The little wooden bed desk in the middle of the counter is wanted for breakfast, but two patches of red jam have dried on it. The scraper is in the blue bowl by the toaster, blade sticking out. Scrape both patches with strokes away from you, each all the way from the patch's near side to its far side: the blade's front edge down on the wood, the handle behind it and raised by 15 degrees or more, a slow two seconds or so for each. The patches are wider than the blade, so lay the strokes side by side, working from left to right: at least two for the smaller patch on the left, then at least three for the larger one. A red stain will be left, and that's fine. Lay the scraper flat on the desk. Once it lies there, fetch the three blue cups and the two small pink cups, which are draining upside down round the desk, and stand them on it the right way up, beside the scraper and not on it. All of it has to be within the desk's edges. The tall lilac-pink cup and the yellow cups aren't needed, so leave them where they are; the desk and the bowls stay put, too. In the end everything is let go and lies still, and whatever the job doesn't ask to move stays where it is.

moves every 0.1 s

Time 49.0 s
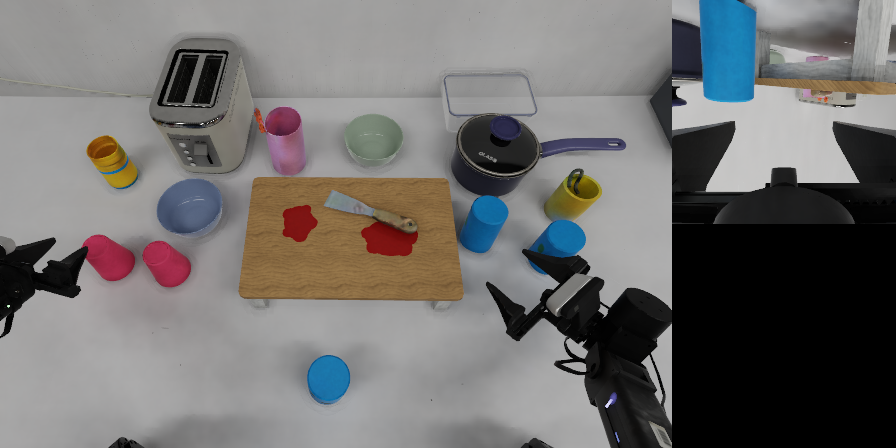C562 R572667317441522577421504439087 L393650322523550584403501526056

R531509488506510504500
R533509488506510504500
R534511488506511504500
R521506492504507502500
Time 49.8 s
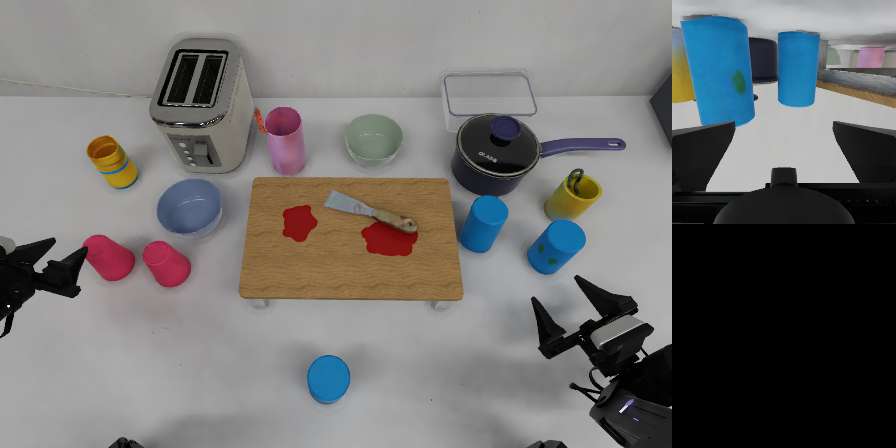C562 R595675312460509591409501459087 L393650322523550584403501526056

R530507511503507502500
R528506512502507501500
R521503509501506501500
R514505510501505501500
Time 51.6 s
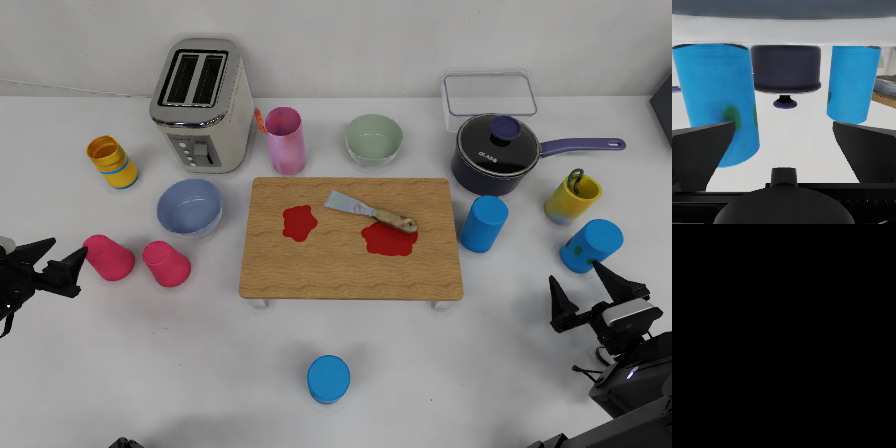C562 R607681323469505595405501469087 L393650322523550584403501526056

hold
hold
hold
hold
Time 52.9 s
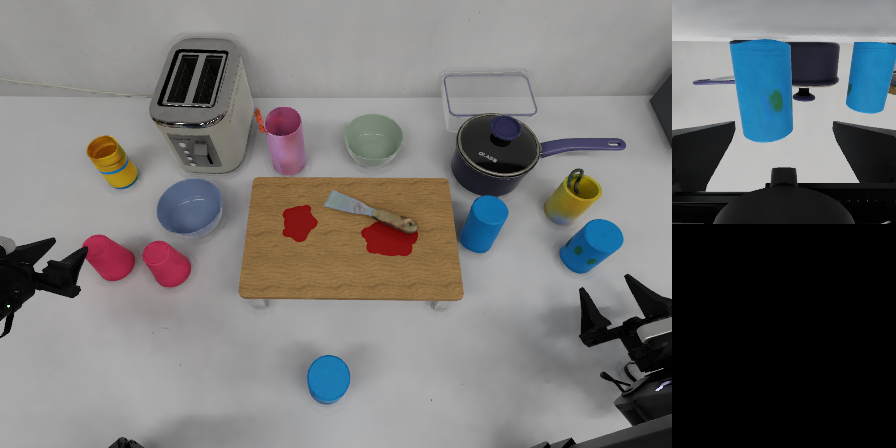C562 R620680316473504596404501473087 L393650322523550584403501526056

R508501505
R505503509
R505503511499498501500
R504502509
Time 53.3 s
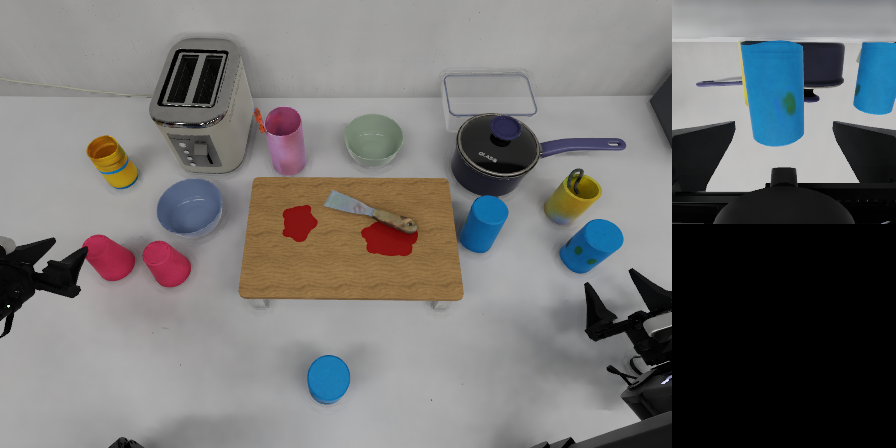C562 R622680319472504596404500472087 L393650322523550584403501526056

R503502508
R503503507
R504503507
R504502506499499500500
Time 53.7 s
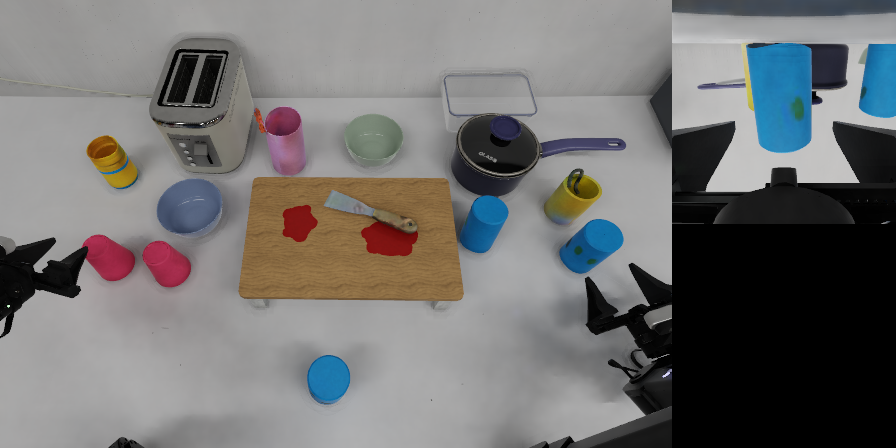C562 R623681322471504596404500471087 L393650322523550584403501526056

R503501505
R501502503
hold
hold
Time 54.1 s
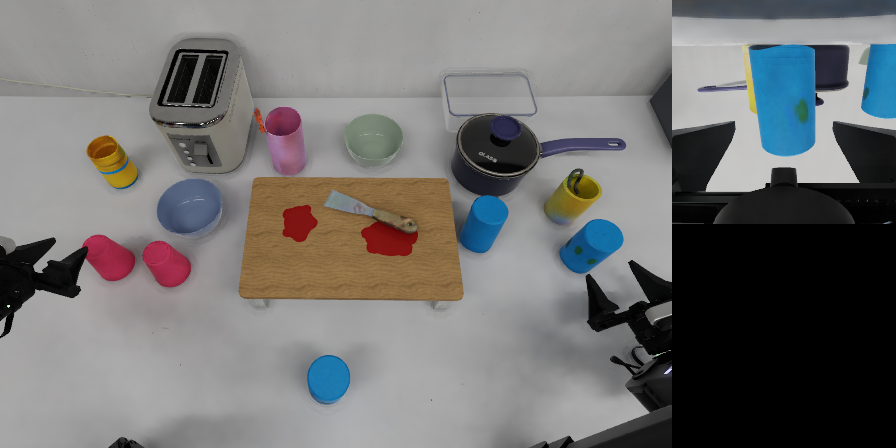C562 R624681323470505595405499470087 L393650322523550584403501526056

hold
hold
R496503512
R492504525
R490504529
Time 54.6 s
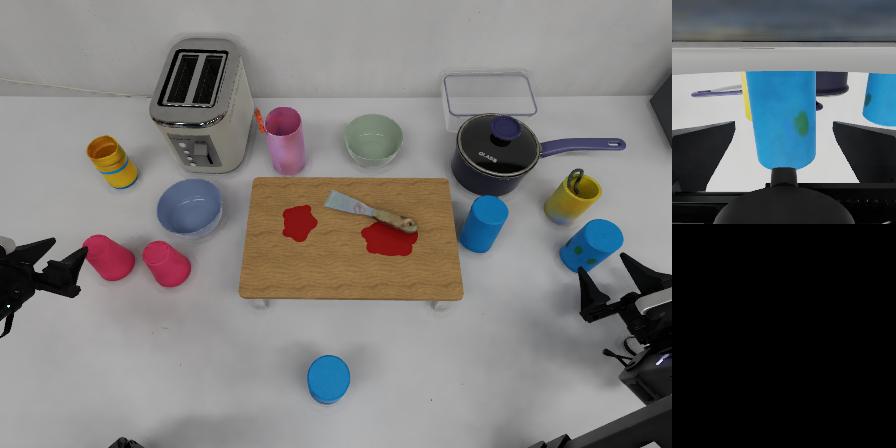C562 R622682329469506595405499469087 L393650322523550584403501526056

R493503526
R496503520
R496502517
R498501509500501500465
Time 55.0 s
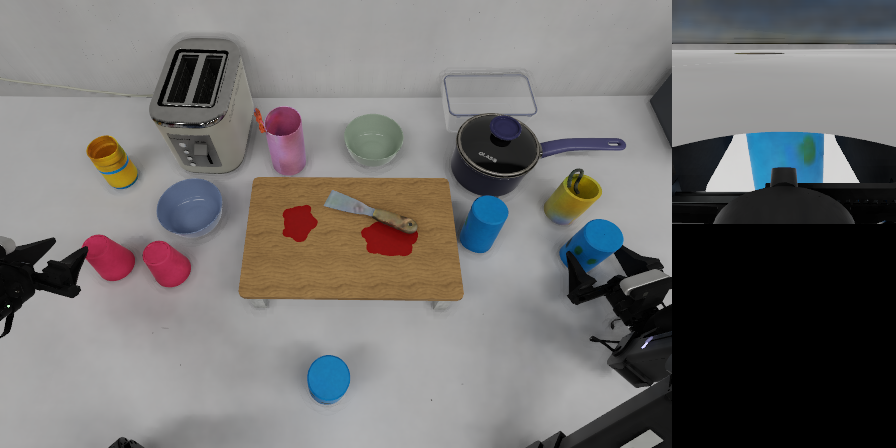C562 R619684336470506595405500470081 L393650322523550584403501526056

R500500504501501500465
R501500500501501500477
R501499500500500500485
R501500500500500501485
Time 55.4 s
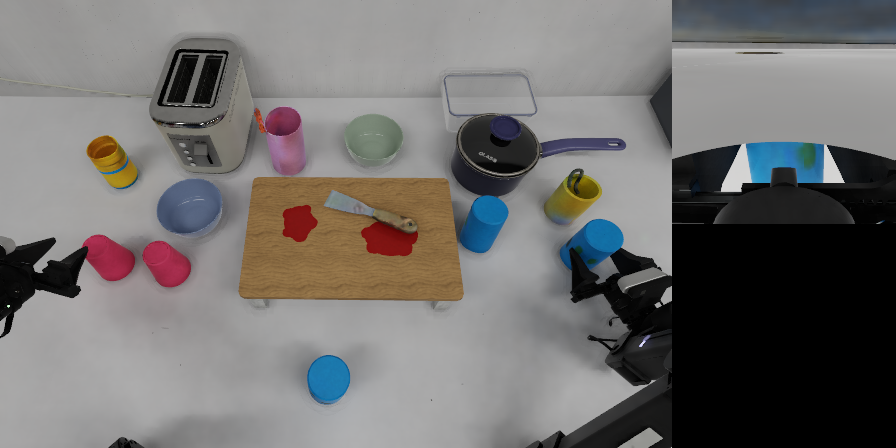C562 R619684337470505595405500470068 L393650322523550584403501526056

R501500500500500501485
R501488499
R500477499
R489463500500502501490
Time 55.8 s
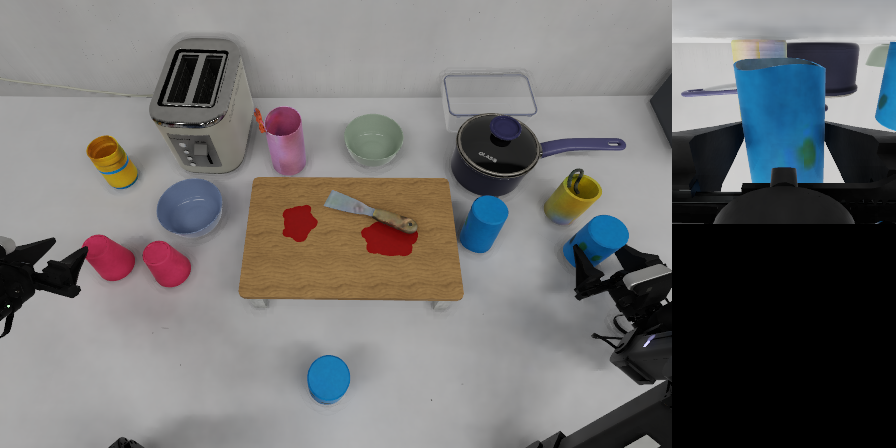C562 R619678337471505595404500471068 L393650322523550584403501526056

R477459501500503503490
R466457502501504505490
R463458501501505506490
R462457500502506507490
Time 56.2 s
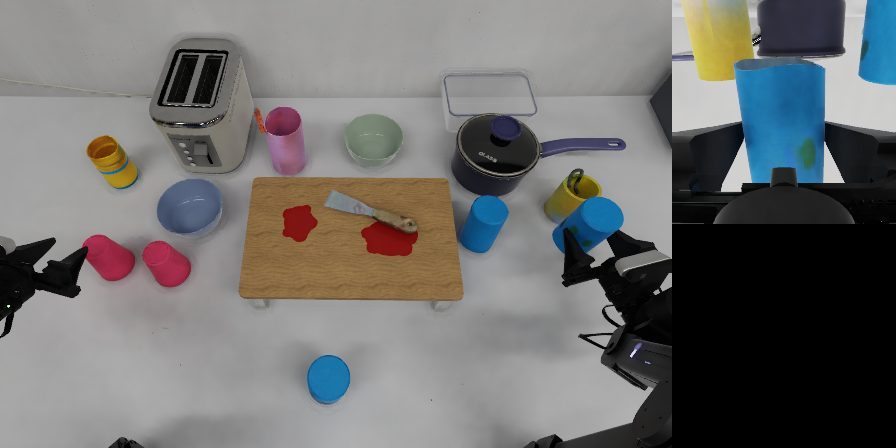C562 R605662337474502597403496474068 L393650322523550584403501526056

R462458499503507507490
R463459498503507508490
R464458498504507508490
R468460497504507507490
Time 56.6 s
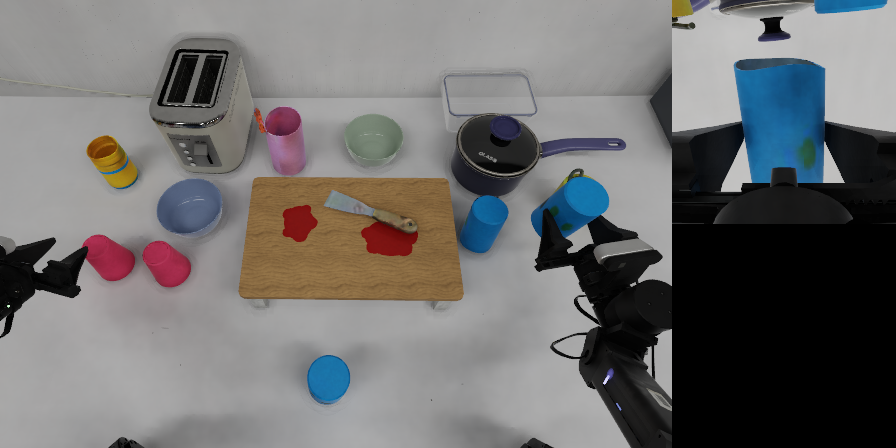C562 R590646336481495598402490481068 L393650322523550584403501526056

R472463496504507507490
R486479498498503528490
R497491500494499549490
R502498500491496562490
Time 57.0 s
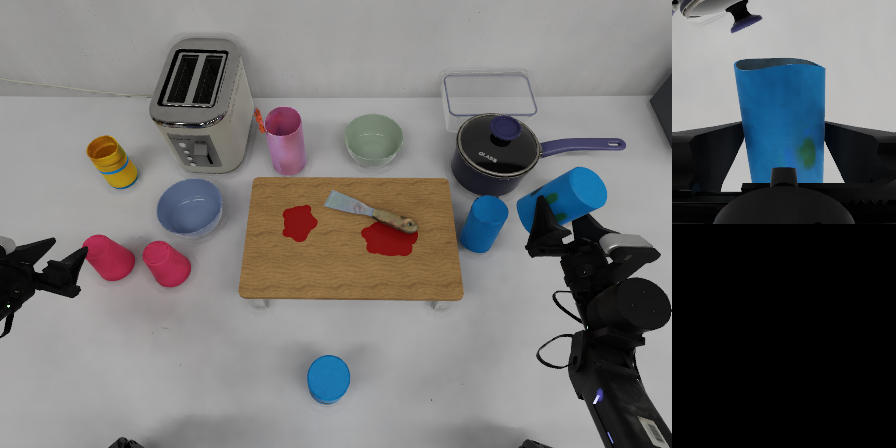C562 R585640335487493599414452485068 L393650322523550584403501526056

R501496500492495565490
R500495500493494565490
R500495499493494565490
R500494499493494565490
